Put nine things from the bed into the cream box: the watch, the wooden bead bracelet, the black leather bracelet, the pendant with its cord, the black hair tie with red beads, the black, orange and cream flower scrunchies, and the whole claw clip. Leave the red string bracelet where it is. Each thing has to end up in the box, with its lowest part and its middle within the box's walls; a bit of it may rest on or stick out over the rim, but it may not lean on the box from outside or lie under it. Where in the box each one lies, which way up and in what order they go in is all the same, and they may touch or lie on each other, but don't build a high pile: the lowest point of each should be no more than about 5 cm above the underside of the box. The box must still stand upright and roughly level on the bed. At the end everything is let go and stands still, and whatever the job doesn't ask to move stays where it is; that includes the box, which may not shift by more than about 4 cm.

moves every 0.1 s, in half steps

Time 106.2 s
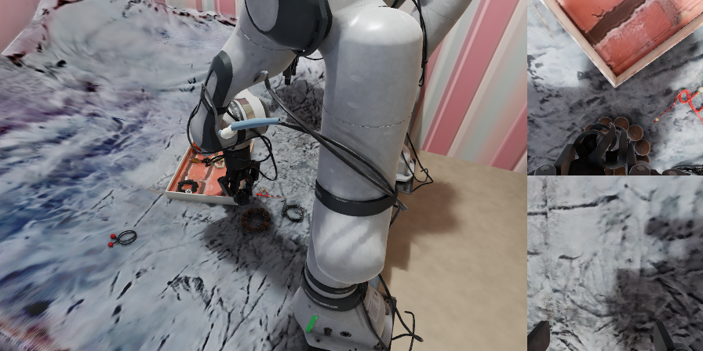C541 R528643556500600500529500596089e609520487 L488674426508599487572503570048e523522364

L489500579503488501490
L489500584503488501490
L485500593504486503490
L492500576501488502490
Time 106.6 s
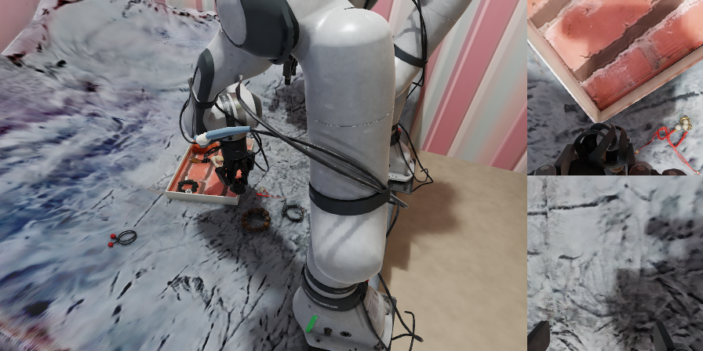C541 R528643556500600500529500596089e609520487 L484674436507599490568502573048e515525366

L491502578501488502490
L487502580502486503490
L481502590502486503490
L488500573501488502490
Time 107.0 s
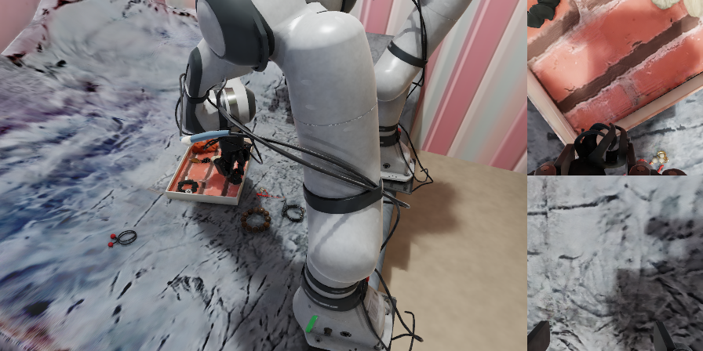C541 R528643556500600500529500596089e609520487 L481673449505600495564501577048e508529370

L487506576501488502490
L485512579500488504490
L481516589501486506490
L488514573500488504490
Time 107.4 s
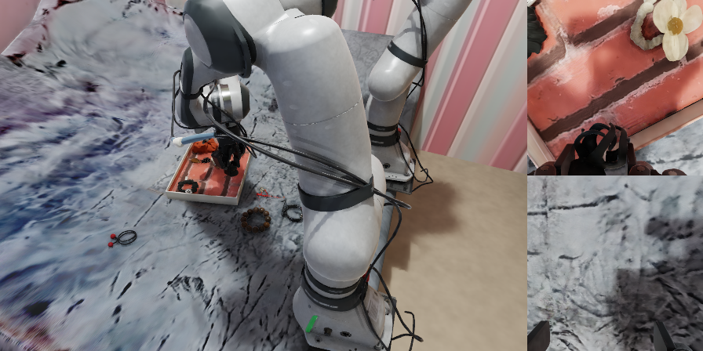C541 R528643556500600500529500596089e609520487 L477675460502600498560500580048e502533374

L491528574502488503490
L489538568502488503490
L488542569502488503490
L494534558502490503490
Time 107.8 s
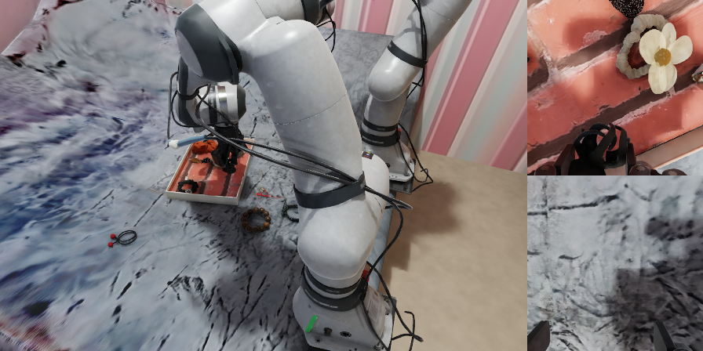C541 R528643556500600500529500596089e609520487 L474679467501600499557501582048e498538379

L498536549501494502490
L501536538
L501534531
L504530528
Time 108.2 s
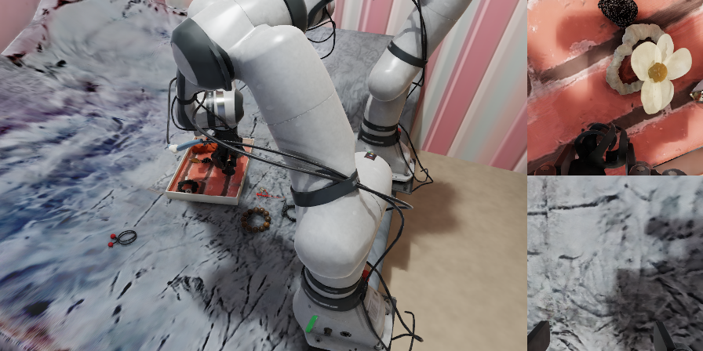C541 R528643556500600500529500596089e609520487 L473685471501600498555501583048e494543384

L505524525
L506514524
L507512521
L506510519
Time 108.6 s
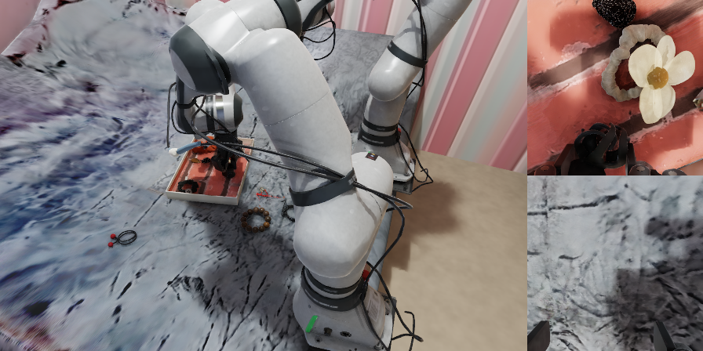C541 R528643556500600500529500596089e609520487 L473688472502600498555501583048e493545386

L507512517
L507512517
L509512516
L509512516
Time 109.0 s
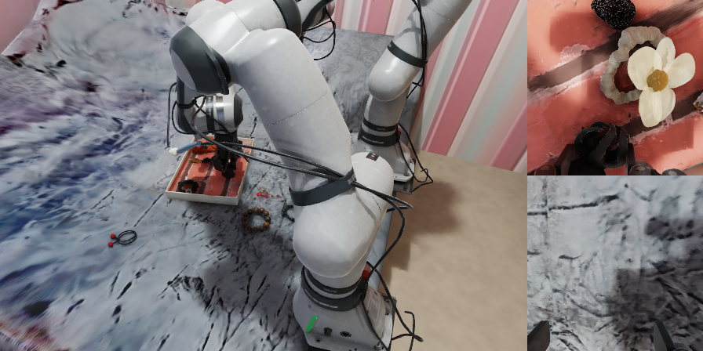C541 R528643556500600500529500596089e609520487 L472689472501600498555501583048e493546386

L510512513
L510512513
L511510512503496501518
L512508509503498501518
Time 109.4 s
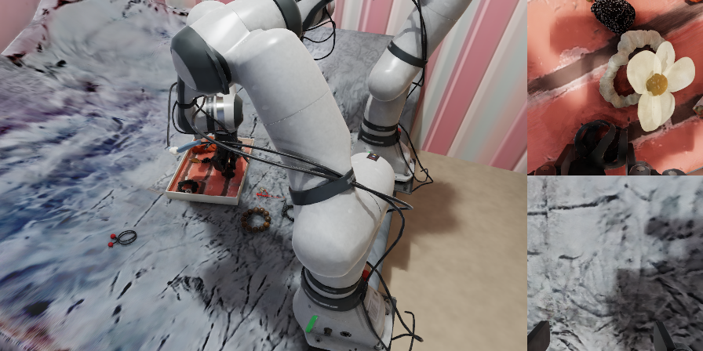C541 R528643556500600500529500596089e609520487 L472689473500600499555501584048e493546387

L514508508502498499518
L512506505502498499512
L505496504
L497488502
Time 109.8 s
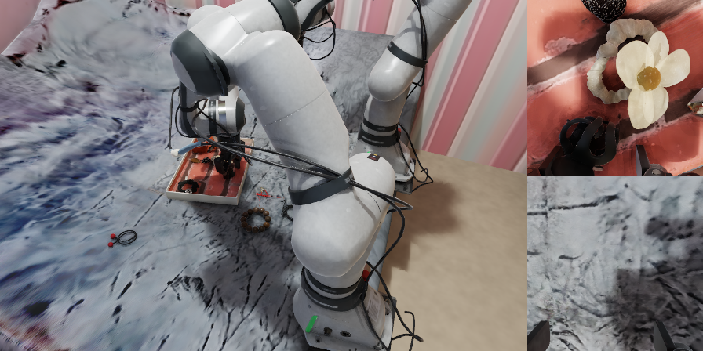C541 R528643556500600500529500596089e609520487 L475692474501600500554500584065e492548388

L493486499
L495486498
L497490495
L499490494
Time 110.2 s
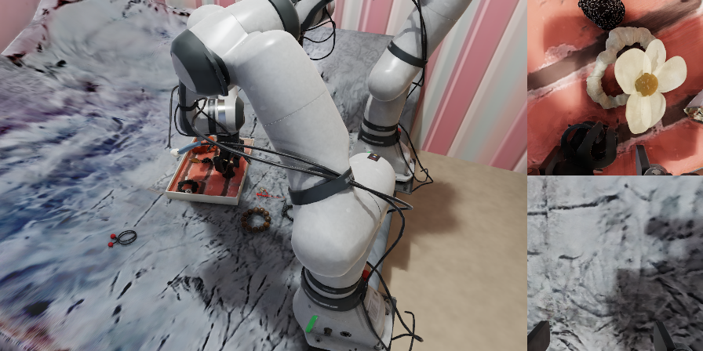C541 R528643556500600500529500596089e609520487 L474691475501600500554499584066e493548388

L501492493
L501494493
L502496492
L503500489
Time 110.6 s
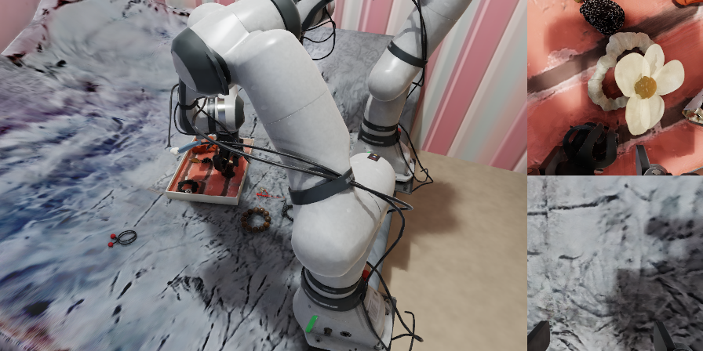C541 R528643556500600500529500596089e609520487 L473690475500600501554499584066e493547388

L506500490
L504500491
L502500495
hold
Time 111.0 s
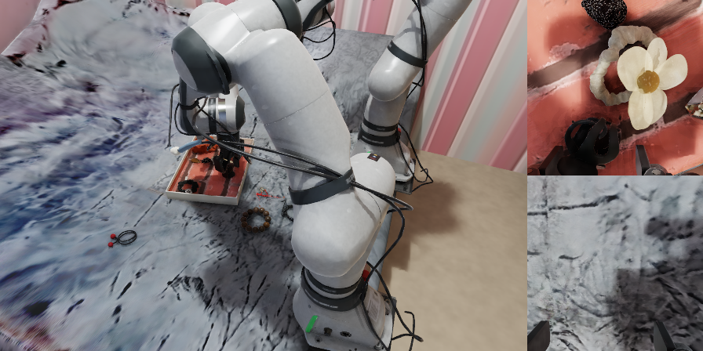C541 R528643556500600500529500596089e609520487 L474690474500600500554500584066e493547388

hold
hold
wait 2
L500476500
L499454498
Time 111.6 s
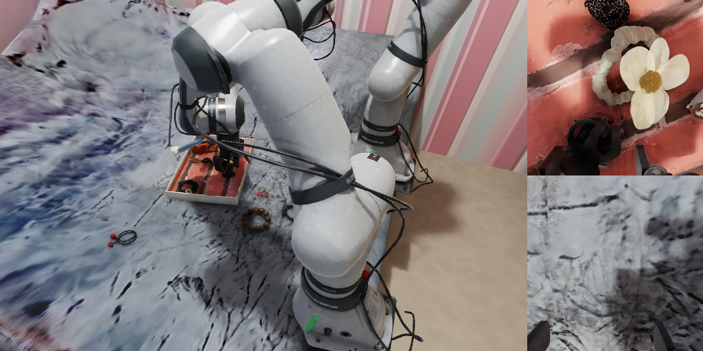C541 R528643556500600500529500596089e609520487 L473689474500600500553500585066e494546387

L486416487500494500500
L475388475500490500500
L459396454500490500500
L445416439500490500500
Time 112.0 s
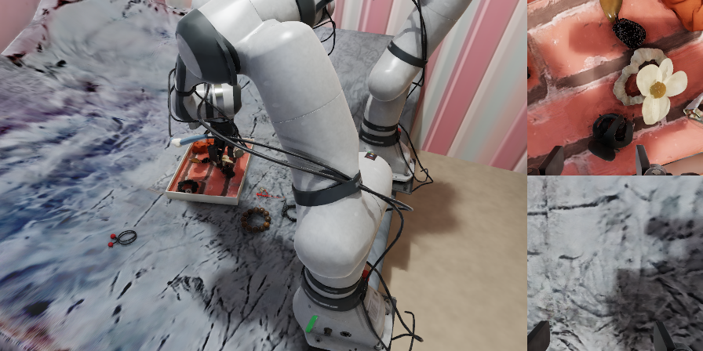C541 R528643556500600500529500596089e609520487 L470678472500600499547501588066e497540382

L442442429500490500500
L461470446501494497500
L462488448503494496500
L460498449503492496500
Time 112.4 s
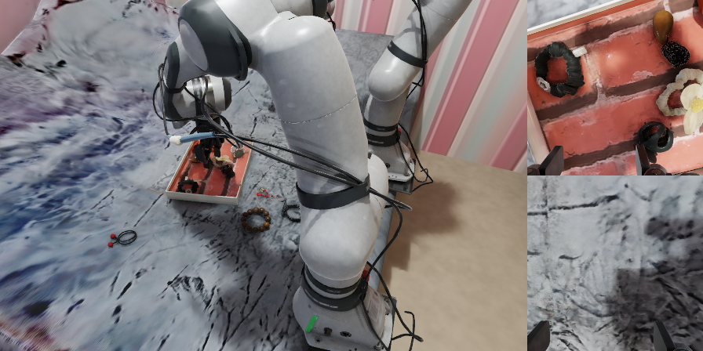C541 R528643556500600500529500596089e609520487 L460670462499600499540502592066e500534375

L448502444503490496500
L456502458503494498500
L448504456504494500500
L445508455504494500500
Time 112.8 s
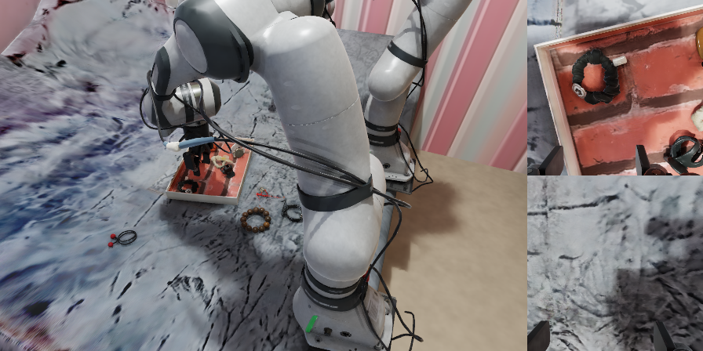C541 R528643556500600500529500596089e609520487 L453671453500600497533502594066e499534372

L438512450504492500500
L449510462505494502500
L446512461507494501500
L444512460507492501500
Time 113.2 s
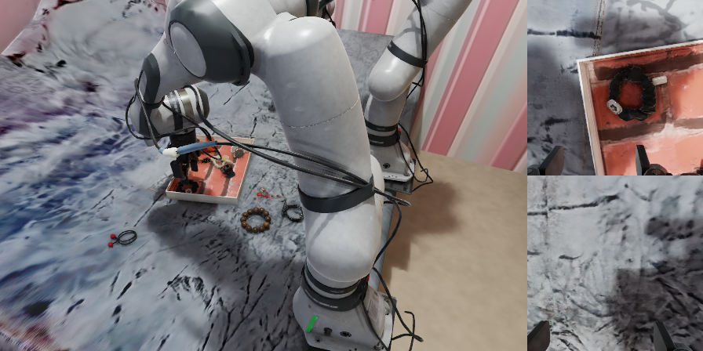C541 R528643556500600500529500596089e609520487 L444672444501600497526503596066e498534369

L435514454507492501500
L447512466507494501500
L446516464507494501500
L443518463507492501500
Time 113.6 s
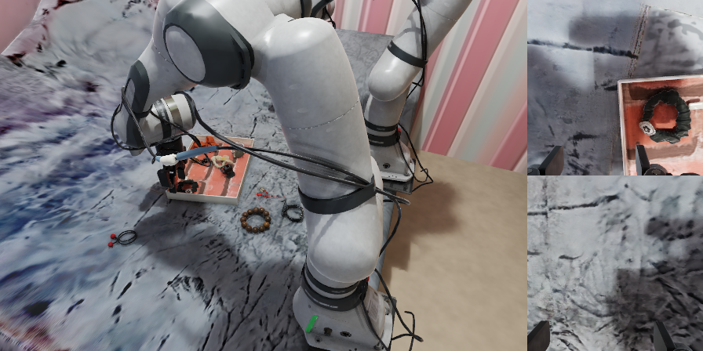C541 R528643556500600500529500596089e609520487 L436673436500600497519503598066e496534367

L436522458507492501500
L447520470507494501500
L441524468507494501500
L437526469507494501500
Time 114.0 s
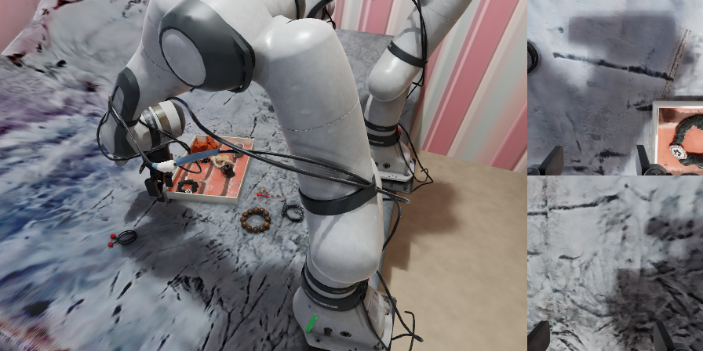C541 R528643556500600500529500596089e609520487 L429674427500600496512504599066e495534365

L427530463507492501500
L436528476509494500500
L431530474509494500500
L428532474509492500500
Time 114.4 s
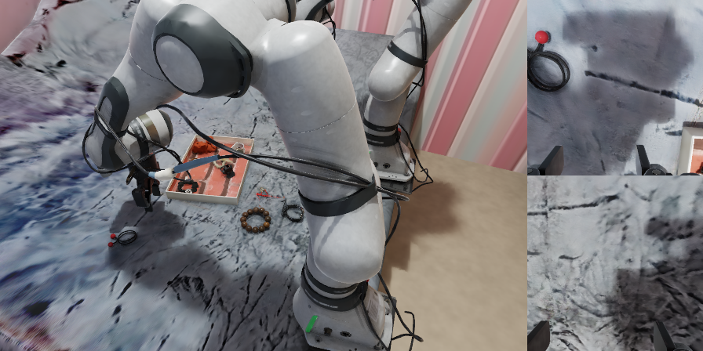C541 R528643556500600500529500596089e609520487 L421675419500600497505503600066e493535363

L420532467507492501500
L431530479507494501500
L426532475506494499500
L425534473506492499500
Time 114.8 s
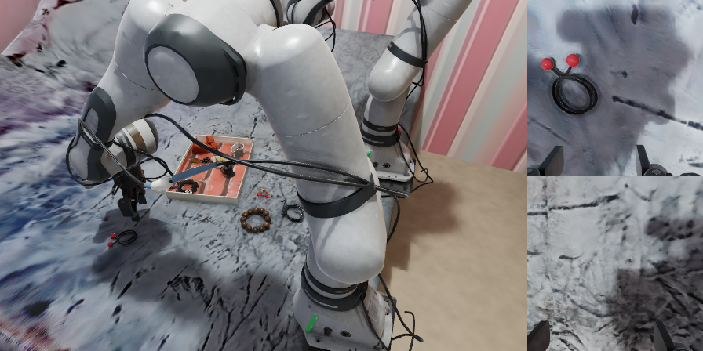C541 R528643556500600500529500596089e609520487 L413677411500600497498503600066e489537361

L419536465506492499500
L433534473506494499500
L436534476506496499500
L441534480506496499500
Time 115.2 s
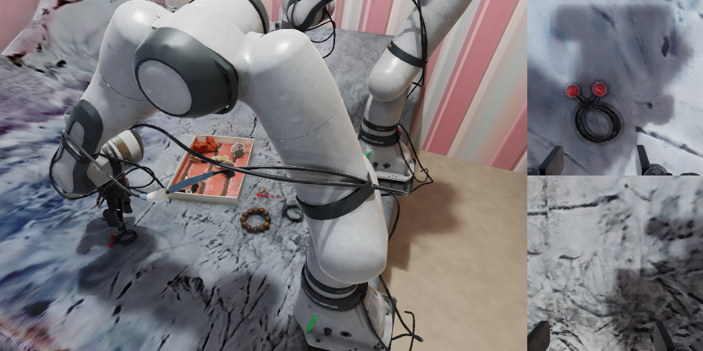C541 R528643556500600500529500596089e609520487 L406679405500600498492502600066e486539359

L445532483
L448532485504498500500
L454530491
L461532496
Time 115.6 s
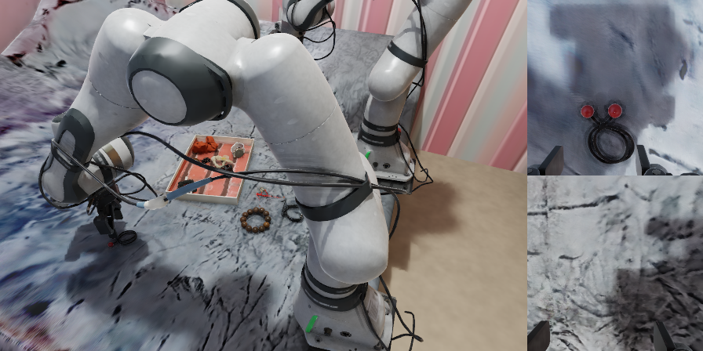C541 R528643556500600500529500596089e609520487 L400680400499600498488502599066e483542358

L466532501503502498500
L469534501
L470534500
L470534500
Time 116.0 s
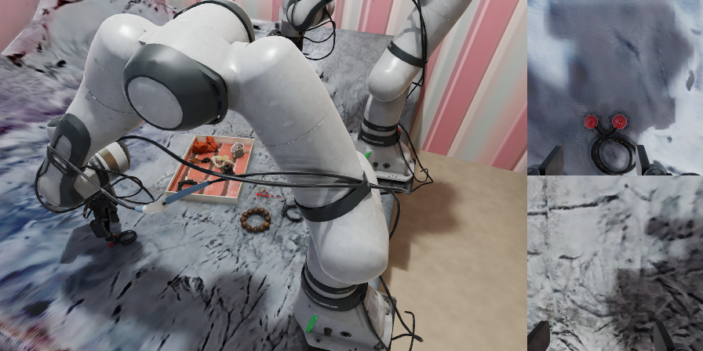C541 R528643556500600500529500596089e609520487 L398682399500600498487502599066e482543358

L472532499503504498500
L474530503503504498500
L478526505503504498500
L482524508503506498500
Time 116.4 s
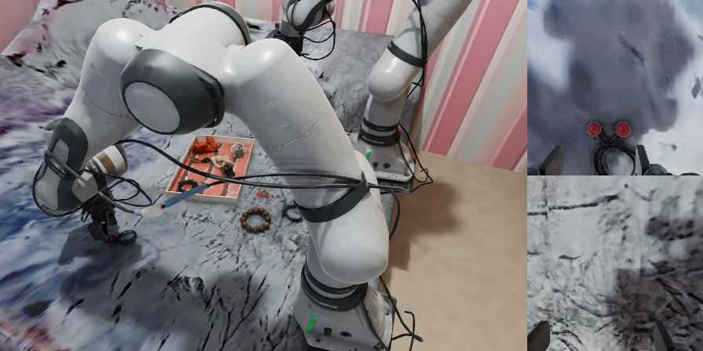C541 R528643556500600500529500596089e609520487 L396683398500600498486502599066e480544358

L484522509503506498500
L484520509503506498500
L484520509503506498500
L486520508503504498500
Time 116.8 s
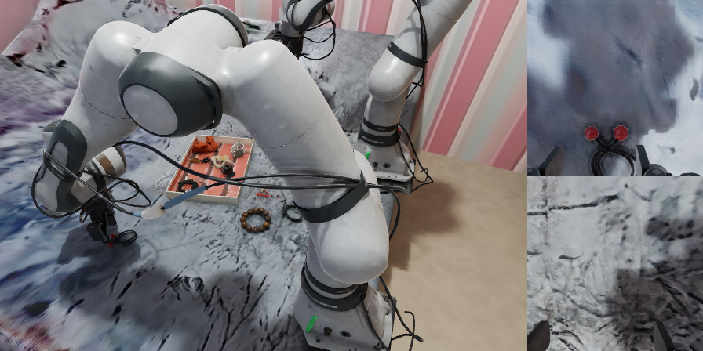C541 R528643556500600500529500596089e609520487 L395684398500600499487501599066e479545358

L490516506
L496508505
hold
L501496502
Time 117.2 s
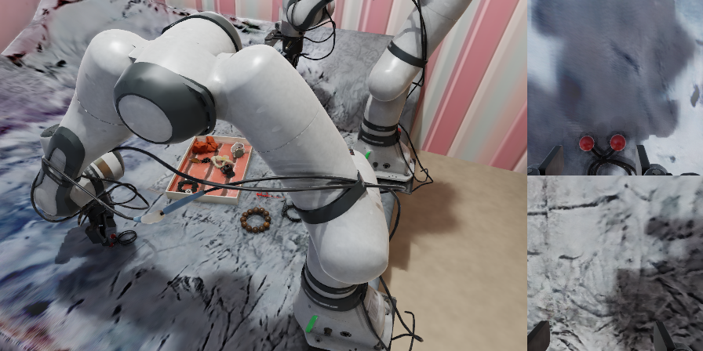C541 R528643556500600500529500596089e609520487 L394687399501600499488501599066e477548358

L504492503
L505494502
L505494502
L506494499
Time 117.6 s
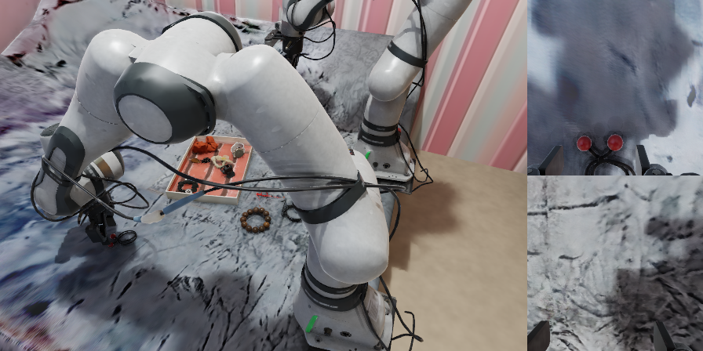C541 R528643556500600500529500596089e609520487 L394687399501600500488500599066e477548358

L505496497
L504496495
L504496495
L505496497
L505496497
L506496499
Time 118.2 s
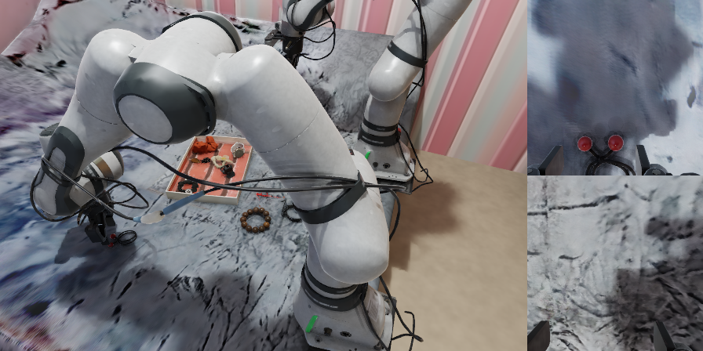C541 R528643556500600500529500596089e609520487 L394686399500600500488500599066e477548358

L506498499
L506498499
L503500498
hold
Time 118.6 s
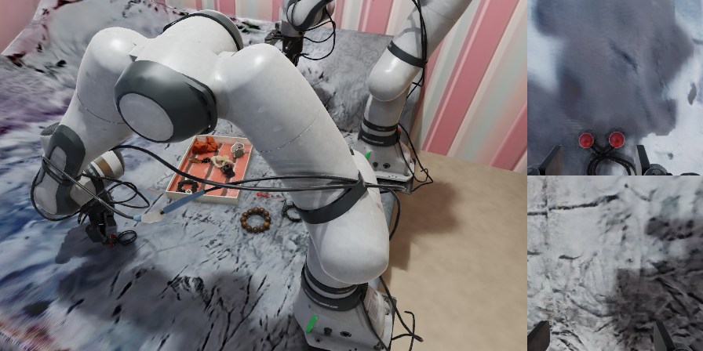C541 R528643556500600500529500596089e609520487 L394686399501600500488500599066e478547358

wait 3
L499508498
L498516497
L496524497
L495532498
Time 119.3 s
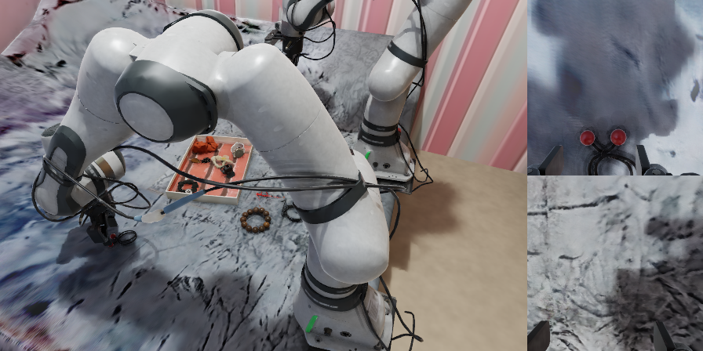C541 R528643556500600500529500596089e609520487 L395686399501600500488501599066e478547357

L492536498
L488540500
L487538501
L484534504501500506500
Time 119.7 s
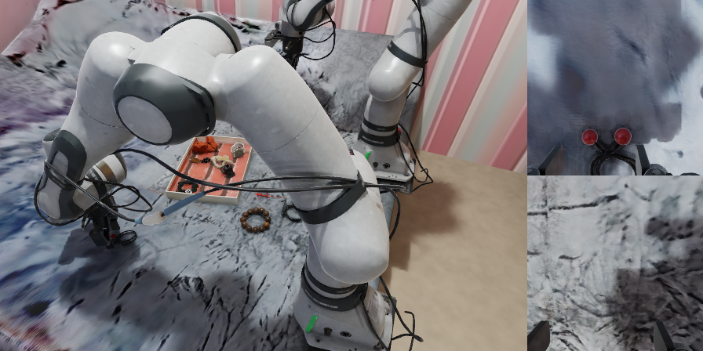C541 R528643556500600500529500596089e609520487 L397689398503600499488501599066e477548357

L481528506501500506500
L481524506501500506500
L480522504501500506488
L480520504501500506488
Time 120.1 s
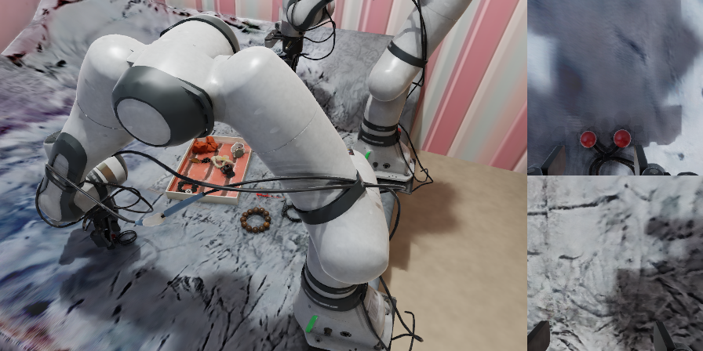C541 R528643556500600500529500596089e609520487 L397690398503600500488501599058e477549358

L480520504501500506477
L481520503501502506486
L484518504500502504460
L491516500499502503460
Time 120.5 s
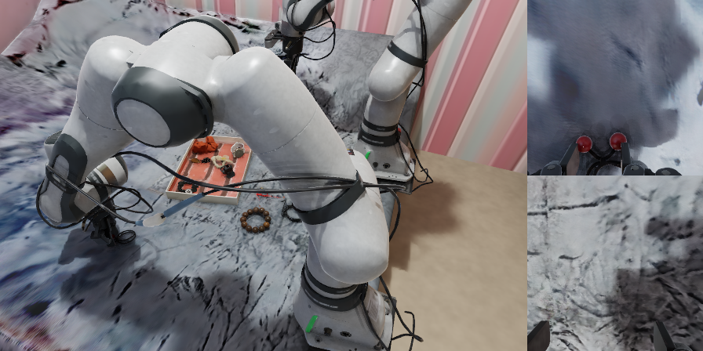C541 R528643556500600500529500596089e609520487 L395690399501600501488499599040e476549358

L493518499498502501460
L493518499498502501460
L493508499498502501460
L493498499
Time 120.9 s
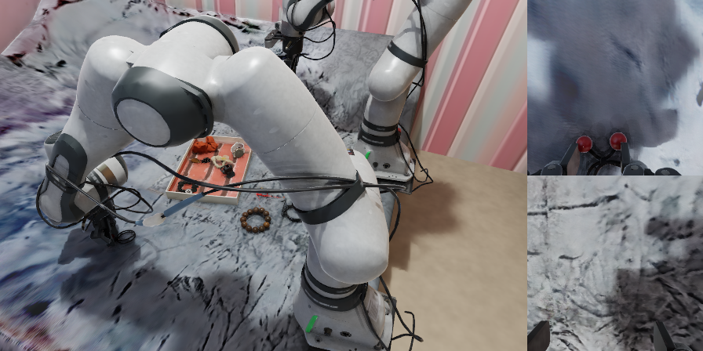C541 R528643556500600500529500596089e609520487 L395690399500600501488499599040e476549358

L497478502
L503460505
L520442519498502501469
L534422532497500499478
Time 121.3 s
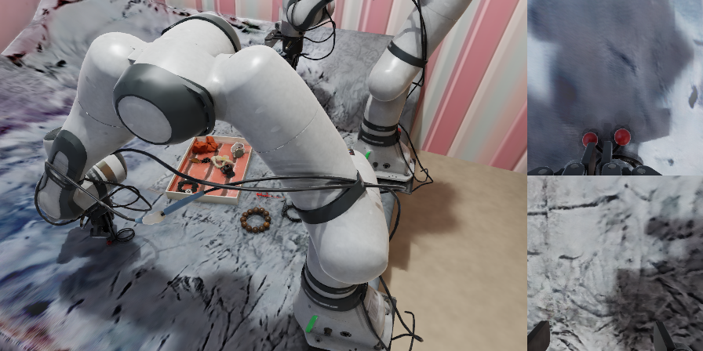C541 R528643556500600500529500596089e609520487 L394687400499600501488499599007e478548358

L536430528499500498488
L537444516
L531464503
L527478494497498495500
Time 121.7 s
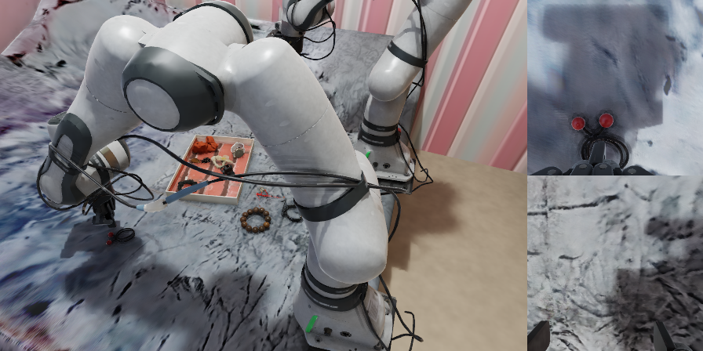C541 R528643556500600500529500596089e609520487 L396681404498600501489499599000e481544359

L524484494497498495500
L521484493497498495500
L516484496
L511484499
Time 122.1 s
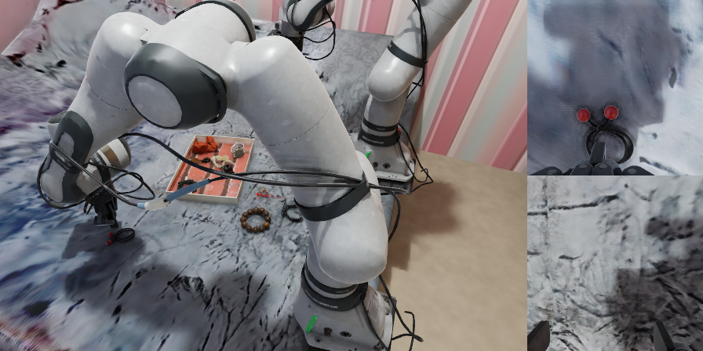C541 R528643556500600500529500596089e609520487 L398681403500600500489500599000e482543359

L507488501
L504496503
L501502502
L500504500
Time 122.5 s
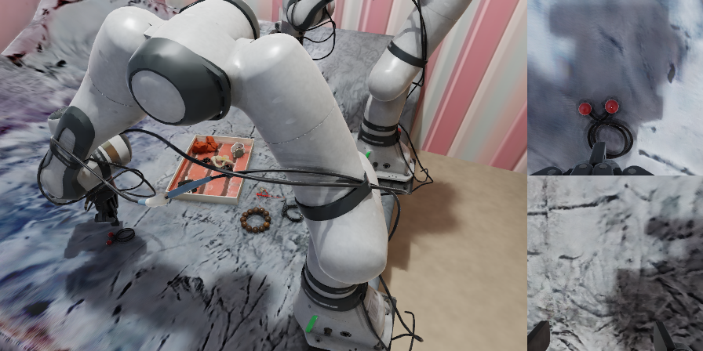C541 R528643556500600500529500596089e609520487 L399679403500600499489501599000e483542359

L497506499
L496504500
L496504500
L497504502
L495504503
L495504503
L495504503
L495504503
L495504503
L495504503
L495502503
L495502503
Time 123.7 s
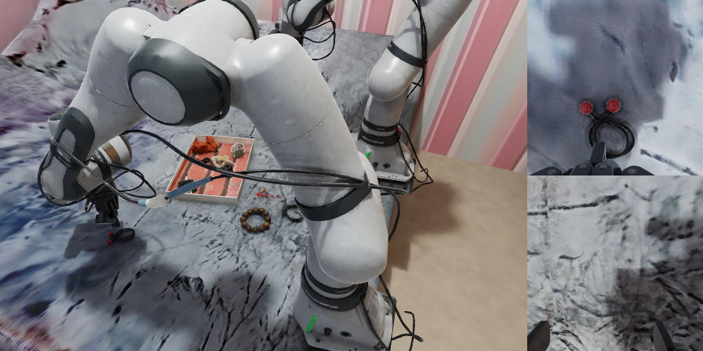C541 R528643556500600500529500596089e609520487 L399679402500600499488501599000e483542359

L495500503
L495500503
L497500502
hold
hold
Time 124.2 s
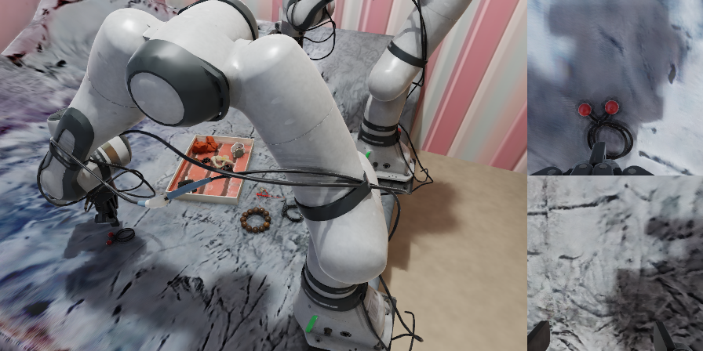C541 R528643556500600500529500596089e609520487 L399679403500600500488500599000e483542359

hold
hold
L485508494501496502540
L475516491503494501540
L466520489503492501540
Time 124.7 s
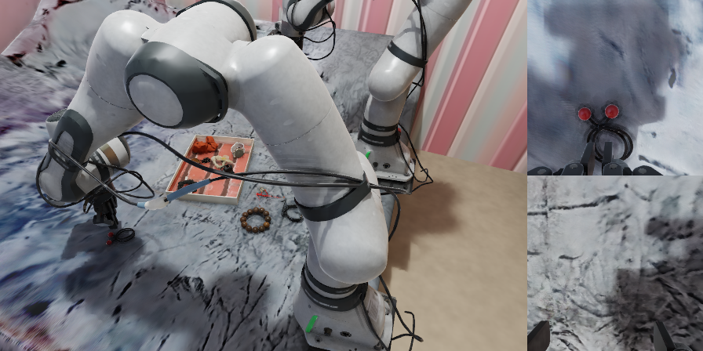C541 R528643556500600500529500596089e609520487 L397680402500600500487500599018e482543358

L469520490500492500540
L476522493500494500540
L481520495500494500535
L484520495500496500525
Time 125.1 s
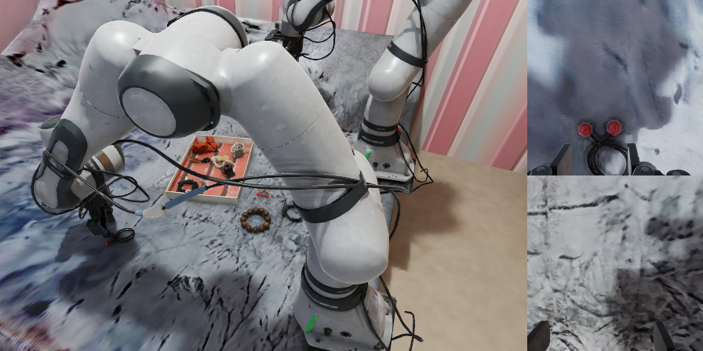C541 R528643556500600500529500596089e609520487 L394683401500600501485499599057e479546358

L485518494498496501515
L484518493498496501505
L484518493
L487512493
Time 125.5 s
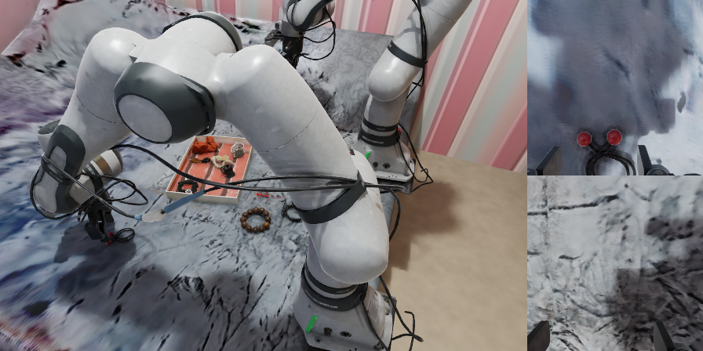C541 R528643556500600500529500596089e609520487 L392686401500600502484498599068e477548358

L491508496
L494504497
L495500496
L497500495
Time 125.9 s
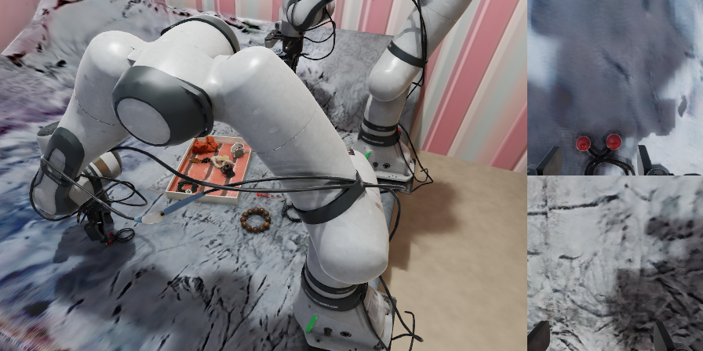C541 R528643556500600500529500596089e609520487 L392686401500600502484498599068e477549358

L497500495
L498500497
hold
hold
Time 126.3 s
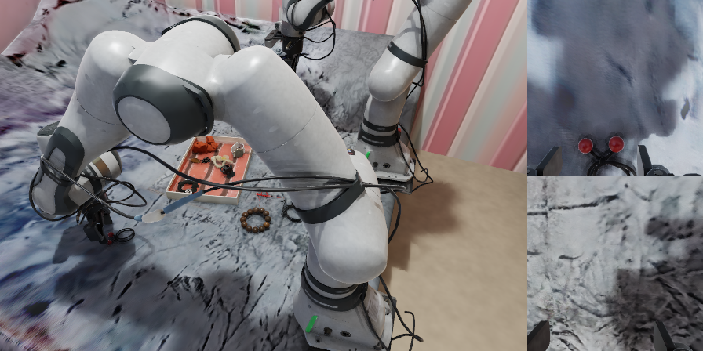C541 R528643556500600500529500596089e609520487 L391686401500600501484499599068e477549359

hold
hold
hold
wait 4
L503508498499494498500
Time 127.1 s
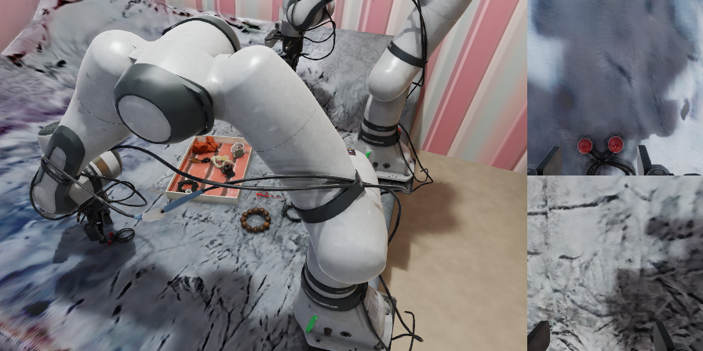C541 R528643556500600500529500596089e609520487 L391686401500600500483499599068e477549359

L505516497499490498500
L505526497499492498500
L504534500
L504536503
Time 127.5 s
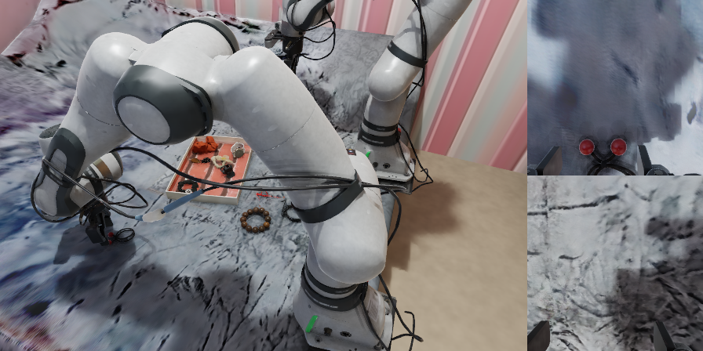C541 R528643556500600500529500596089e609520487 L392689400500600500480500598068e476550360

L502534503
L499528503
L499522503
L497516502
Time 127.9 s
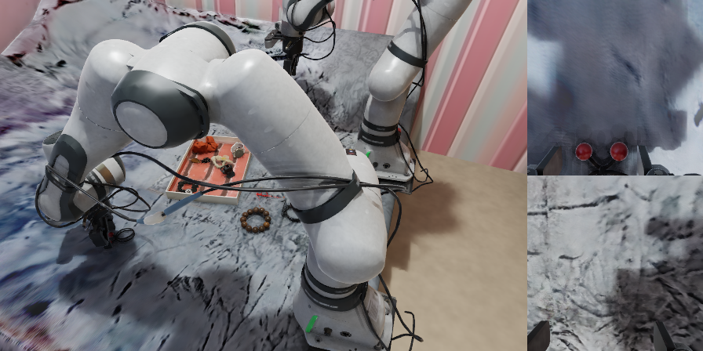C541 R528643556500600500529500596089e609520487 L392692400500600500479500598068e475551360

L497512502
L495508503498500501486
L495506503498500501486
L497506502498500501475
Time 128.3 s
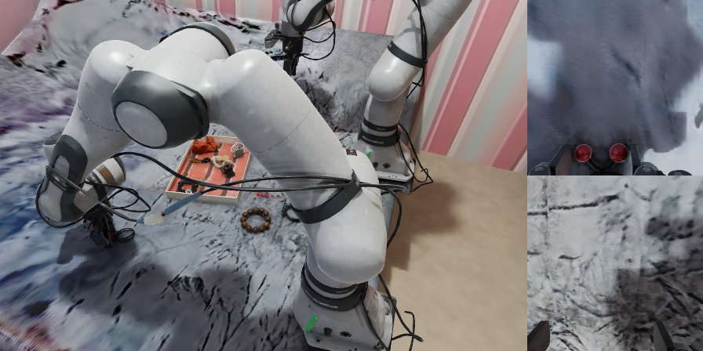C541 R528643556500600500529500596089e609520487 L392692400500600500479500598054e475552360

L497506502500502500485
L497506499500502500460
L497506499500502500460
L499506498500502500460
